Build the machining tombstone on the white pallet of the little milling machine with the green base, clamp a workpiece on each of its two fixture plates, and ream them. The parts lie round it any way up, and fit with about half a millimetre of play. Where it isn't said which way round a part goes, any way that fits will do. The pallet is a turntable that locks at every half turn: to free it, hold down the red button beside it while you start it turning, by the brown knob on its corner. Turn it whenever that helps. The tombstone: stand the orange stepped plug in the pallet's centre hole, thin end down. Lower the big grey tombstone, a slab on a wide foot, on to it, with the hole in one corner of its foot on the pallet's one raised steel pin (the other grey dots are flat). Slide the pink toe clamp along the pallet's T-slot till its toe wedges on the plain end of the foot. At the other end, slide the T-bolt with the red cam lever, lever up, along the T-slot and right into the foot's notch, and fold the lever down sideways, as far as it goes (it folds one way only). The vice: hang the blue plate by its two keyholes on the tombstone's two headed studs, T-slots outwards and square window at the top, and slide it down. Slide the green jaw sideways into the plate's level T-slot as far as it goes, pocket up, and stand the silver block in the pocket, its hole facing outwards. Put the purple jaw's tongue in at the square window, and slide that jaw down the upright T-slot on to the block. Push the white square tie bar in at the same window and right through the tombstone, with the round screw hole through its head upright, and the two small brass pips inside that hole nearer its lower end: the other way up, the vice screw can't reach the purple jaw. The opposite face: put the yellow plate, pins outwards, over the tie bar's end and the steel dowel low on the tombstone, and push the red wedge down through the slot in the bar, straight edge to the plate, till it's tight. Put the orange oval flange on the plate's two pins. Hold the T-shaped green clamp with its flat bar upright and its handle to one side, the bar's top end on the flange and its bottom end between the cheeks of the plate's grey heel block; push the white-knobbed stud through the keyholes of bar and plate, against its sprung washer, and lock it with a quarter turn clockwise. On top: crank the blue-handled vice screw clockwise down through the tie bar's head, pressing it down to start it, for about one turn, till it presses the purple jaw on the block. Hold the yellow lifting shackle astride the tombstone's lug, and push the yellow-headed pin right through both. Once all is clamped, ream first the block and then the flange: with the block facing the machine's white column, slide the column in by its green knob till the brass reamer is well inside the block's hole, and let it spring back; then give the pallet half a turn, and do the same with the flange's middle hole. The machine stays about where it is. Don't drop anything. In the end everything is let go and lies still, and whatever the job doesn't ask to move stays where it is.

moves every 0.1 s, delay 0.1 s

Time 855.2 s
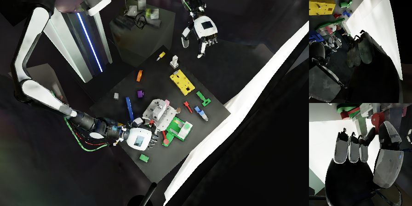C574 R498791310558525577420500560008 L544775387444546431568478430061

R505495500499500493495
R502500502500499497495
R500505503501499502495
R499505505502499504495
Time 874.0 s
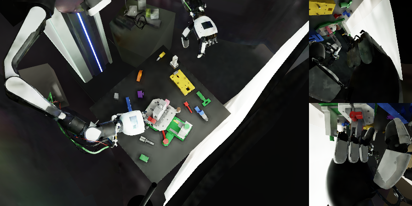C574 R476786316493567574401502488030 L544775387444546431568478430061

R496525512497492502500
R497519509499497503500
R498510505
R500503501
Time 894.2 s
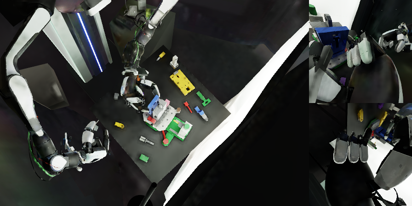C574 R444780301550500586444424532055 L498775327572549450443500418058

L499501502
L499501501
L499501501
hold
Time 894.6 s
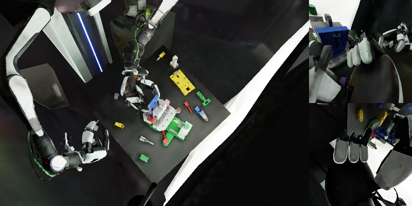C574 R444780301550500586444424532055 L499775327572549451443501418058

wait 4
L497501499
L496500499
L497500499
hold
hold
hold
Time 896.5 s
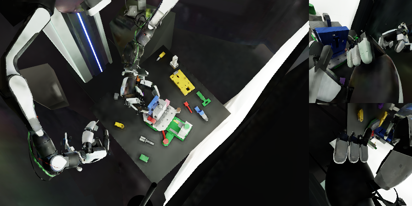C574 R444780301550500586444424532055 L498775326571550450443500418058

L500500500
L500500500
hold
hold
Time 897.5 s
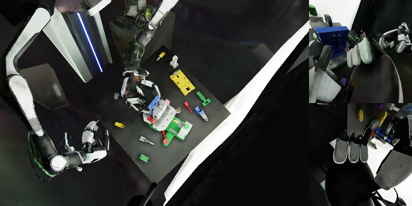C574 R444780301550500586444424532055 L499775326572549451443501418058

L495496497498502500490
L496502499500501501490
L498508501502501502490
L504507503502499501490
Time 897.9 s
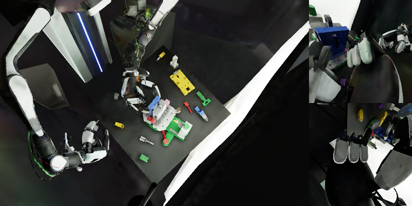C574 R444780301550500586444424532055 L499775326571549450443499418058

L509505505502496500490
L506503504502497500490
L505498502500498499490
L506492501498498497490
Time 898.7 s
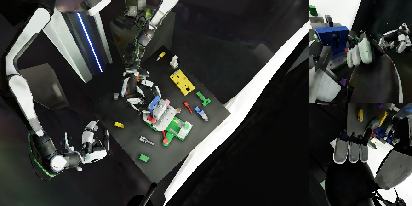C574 R444780301550500586444424532055 L500775326572549451443500418058

hold
hold
hold
hold
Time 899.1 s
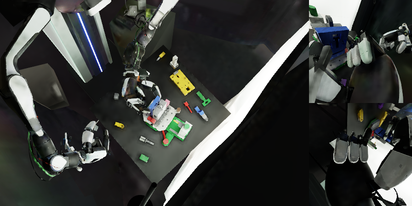C574 R444780301550500586444424532055 L500775326572549451443500418058

L503500499
L505500497
L507500496
L507500496
L505500497
L505499498
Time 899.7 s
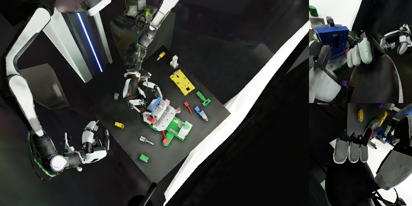C574 R444780301550500586444424532055 L501775325572549451443500418058

L500500500
hold
hold
hold
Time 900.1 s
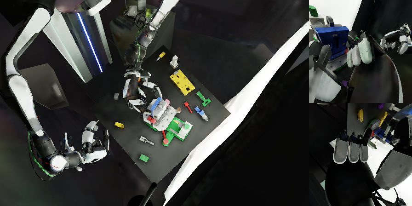C574 R444780301550500586444424532055 L501775325572549451443500418058

hold
L501503500
L501506500
L501507500
L501508500
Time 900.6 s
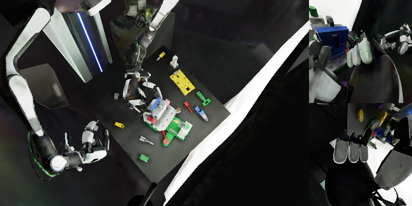C574 R444780301550500586444424532055 L501776325573548450443500418058

L501510500
L500500500500500500490
L500500500
L499502500
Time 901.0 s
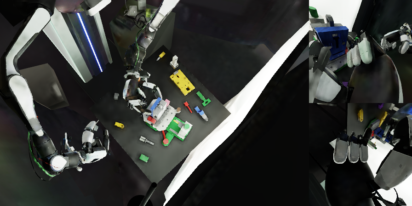C574 R444780301550500586444424532055 L501776325573546450444499417058

hold
L499502500
L498511503503500503490
L497520506506500505490
L503513505504499503490
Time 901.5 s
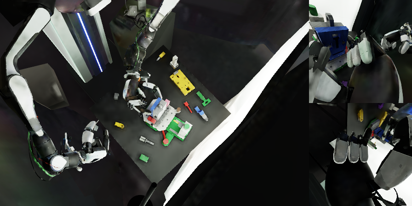C574 R444780301550500586444424532055 L501777325573547450444499417058

L510510505503497501490
L506506502501499500490
L500505499500502501490
L493505499500503502490
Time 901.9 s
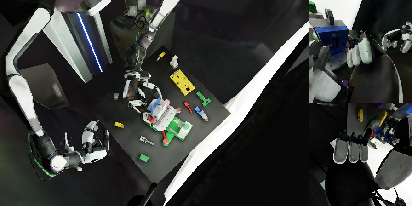C574 R444780301550500586444424532055 L501778325572549450443500418058

L488506499502504503490
L490507501503502503490
L493509504505500503490
L501508505504498501490
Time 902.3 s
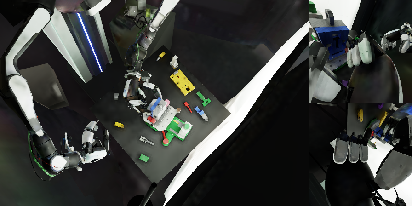C574 R444780301550500586444424532055 L501778325571549450443499418058

L508507505502497501490
L508507505502497501490
L501510503502500502490
L497512502502501503490
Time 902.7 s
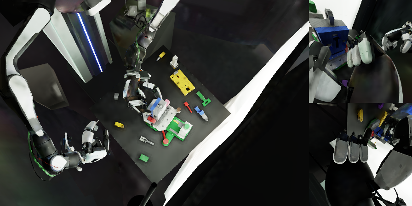C574 R444780301550500586444424532055 L501778325572550451444500417058

L497511502503501503490
L499504501501501500490
L500497500498500498490
hold
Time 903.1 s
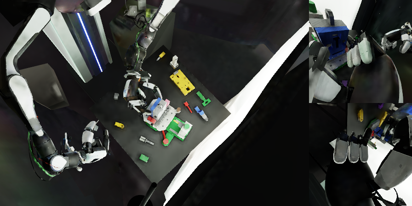C574 R444780301550500586444424532055 L501778325572549450443500418058

hold
hold
hold
L500501500500500500530
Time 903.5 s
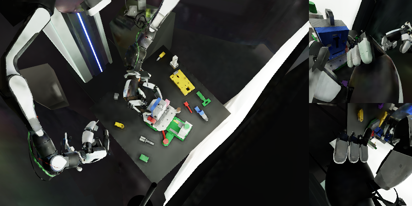C574 R444780301550500586444424532055 L501778325572548450443499418058

L500501500501500500530
L500500500501500500523
L499500500500501500514
L499500500500501500508
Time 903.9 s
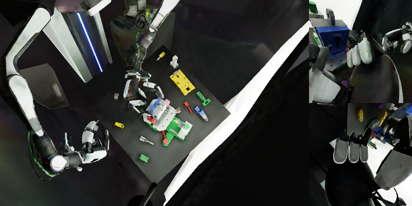C574 R444780301550500586444424532055 L501778325572548450444500417075

L499500500500500500506
L499500500500500500505
hold
hold
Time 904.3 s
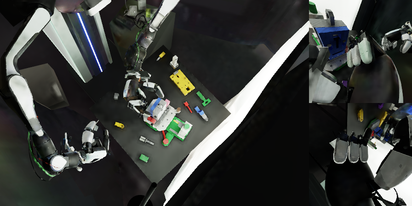C574 R444780301550500586444424532055 L501778325572548450443499418078

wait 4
R510503493495500497500 L491494506
R519506485490499493500 L482488512
R530507479483497489500 L480476519498503494480
R536507477478494487500 L483465524496506488480
R539505476475493487500 L498462525494504480486
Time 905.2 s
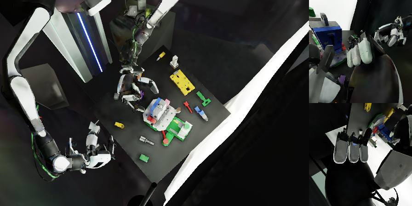C574 R452783293546514588433440544055 L493770331574539445440503420067

R538503476473493487500 L510463524494503474495
R538502476472492489500 L516470522495501472500
R537502477473492491500 L519474520496500471500
R540501478473492493500 L518478518497500471500
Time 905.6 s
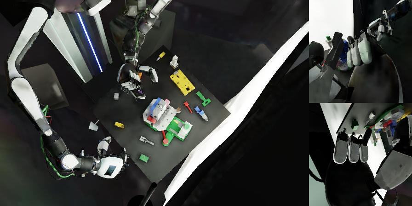C574 R463785283540540582422467554055 L496757338580508441440518422063

R540502479472492495500 L518480517498499470500
R541504480471493498500 L519484517499498470500
R541506481471493500500 L519486516500498471500
R539514485474493503500 L518488515500498470500
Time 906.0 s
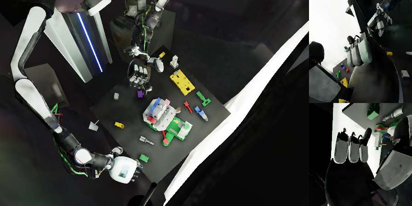C574 R476787272533570563416492553055 L502749344576472441452537420063

R538521490477494506500 L519489515501498470500
R528526501487496505500 L519492515502498470500
R518526508496498503500 L520493515502498470500
R507518508 L519495514502498470500
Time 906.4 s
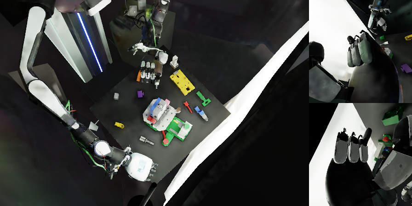C574 R488794268524586544412501547055 L506745349558443442472554420063

R501508502 L519496514503497469500
L519497514504497470500
L519498514504498470500
L519499514504498470500
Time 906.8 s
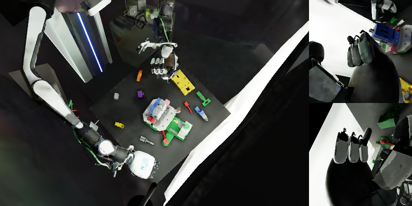C574 R489797269523587544411499546055 L511744354530425440499562422063

L519500514505498470500
L519502514506499470500
L519503514506499470500
L520505515506499470500
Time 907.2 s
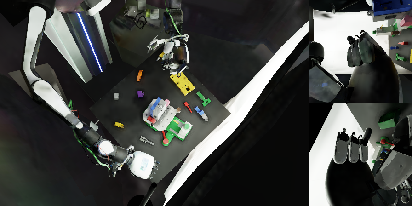C574 R488797269523587544412499547055 L517745360493424435529561426063

L520505515506499471500
L519507515507500471500
L519508515508500471500
L520511516509500471500
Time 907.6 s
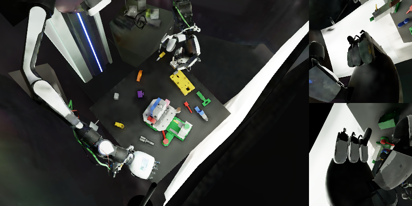C574 R488797269523587544412499547055 L522748364466437430549551430063

L520512516509501471500
L520515517510502471500
L520517517510502472500
L520519517511503473500
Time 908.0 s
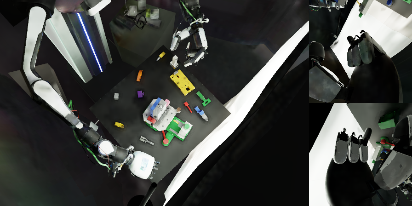C574 R488797269523587544412499547055 L529755371441470425567533434063

L519522518512504473500
L520525519513505474500
L520527519513505475500
L520529520514505476500
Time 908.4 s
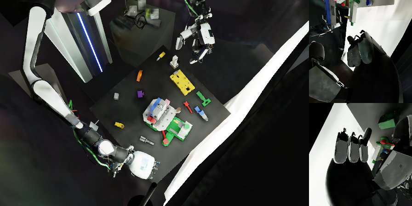C574 R488797269523587544412499547055 L535764377431502427571519433063

L519529520514506479500
L518523519512504484500
L517517518510502489500
L510509511506501495500
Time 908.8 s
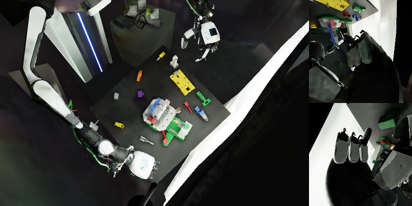C574 R488797269523587544412499547055 L542775385431535436571512430063

L505503505
L502500501
hold
hold
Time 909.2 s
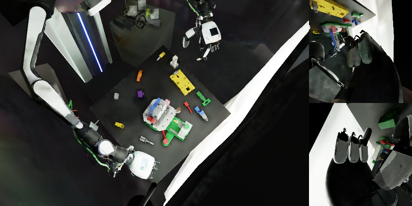C574 R488797269523587544412499547055 L544776386432538438571512430063

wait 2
R501506502500500500496
R502512504
R501514504
R502510505
R503508504
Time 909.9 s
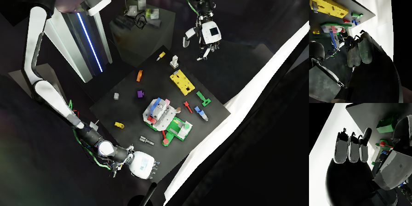C574 R488801269523587544412500547055 L544776386432538438571512430063

R502507503500499500500
R502508503
R502508504
R502509504
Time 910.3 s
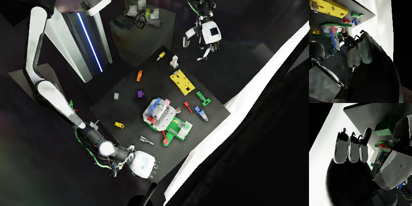C574 R489803270523587544412500547055 L544776386432538438571512430063

R502507504
R502504503501499500460
R501502502501499499460
R501501501500499500460
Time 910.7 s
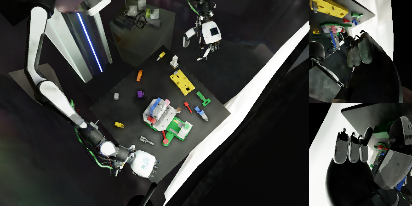C574 R489805270523587544411500547039 L544776386432538438571512430063

R500501502501500500470
R501500502500499500470
R501500502500499500470
hold
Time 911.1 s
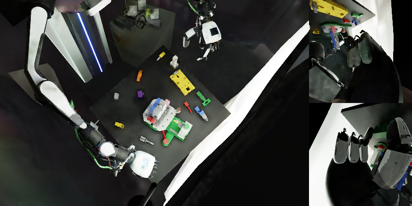C574 R489805270523587544412500547034 L544776386432538438571512430063

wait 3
R500491500 L494496490496500499500
R500481500 L488491480492501499500
R500472503497494498490 L480484469487500498500
R499465503494489496490 L475481464485499495500
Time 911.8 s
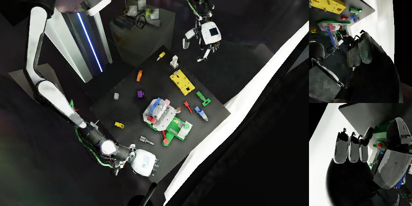C574 R489802272521587545410499544034 L543774382434538435571505430063

R496472508490483496490 L472480463486496497500
R496481512486478497490 L472481464487495498500
R496490518486477497490 L473483465490493500500
R496494519486477497490 L474485466493492501500
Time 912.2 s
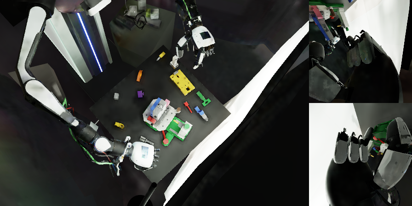C574 R490793275513594530401509514034 L536766368444533424576485437063

R495497520486477496490 L472487466495493503500
R493498518484478496490 L472489466497494503500
R492499517483479496490 L473493465501495504500
R492499518483480495490 L473494465503495504500
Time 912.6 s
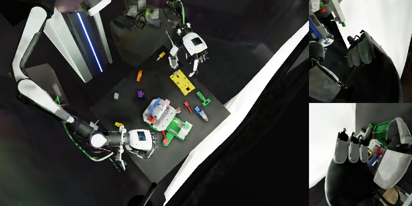C574 R490792282511599513402513482034 L529763358452532418582483445063

R492500519483480494490 L471497463507498504500
R492501519482481493490 L470500461510500504500
R492502519482482492490 L468505457512503504500
R491502520482483492490 L469510456514505503500
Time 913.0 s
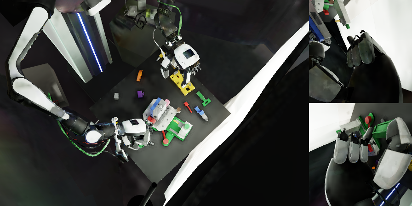C574 R489791288521597488414512451034 L521763346455543421584491447063

R491502521481484491490 L472512462509504502500
R492502522481485490490 L476511469503503502500
R493503523482486489490 L485509484
R493503523482488488490 L494505495
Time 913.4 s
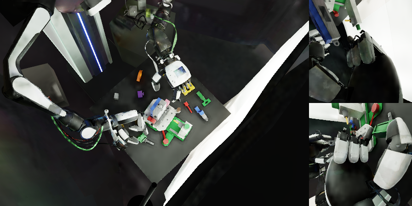C574 R487790297543583464431504428034 L511767333450550429581498442063

R494504525482490486490
R496505528483491486490
R501506535488493486490
R506505538491495485490
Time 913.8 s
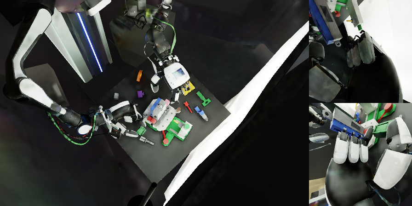C574 R486788304562561451440496420034 L512767332451550429582498442063

R511505536497497491490
R514507532502498497490
R510503519
R505500507
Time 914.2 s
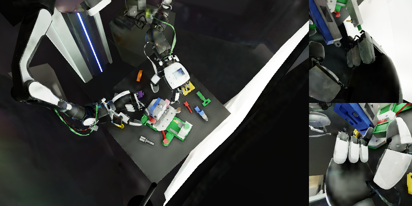C574 R490790317570552451444499417034 L512767333451550429582498442063

hold
hold
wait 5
L498504496
L496506493
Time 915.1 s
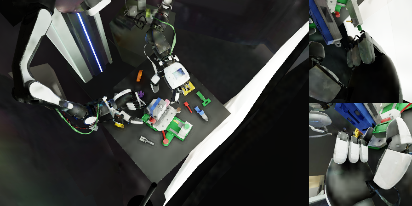C574 R490790317570552451443499418034 L512768333451550429582499443062

L495507492
L495503494
L496503495
L497503495
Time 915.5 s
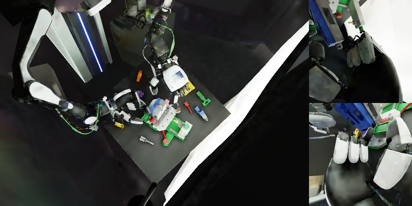C574 R490790317570552451443499418034 L511770330451550429582499443062

L496505494501500501500
L496504493
L496503494
L497502497500501500460
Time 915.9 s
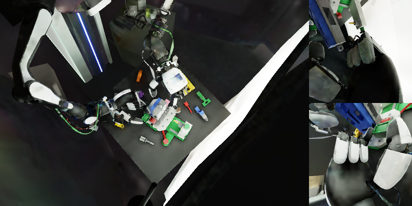C574 R490790317570552451443499418034 L510771328451550429582500443062

L499501499500501500460
L500500499500500500460
L500500499500500500466
L499499499500500500466
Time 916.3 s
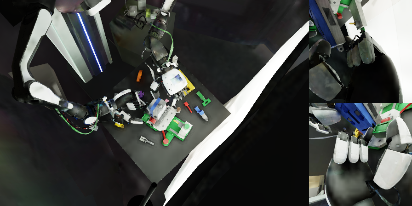C574 R490790317570552451443499418034 L510772328451550429582500443038

L499499499500500500467
L499500500
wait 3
R501497502500499498490
R501494504500499496490
R500495503500499496490
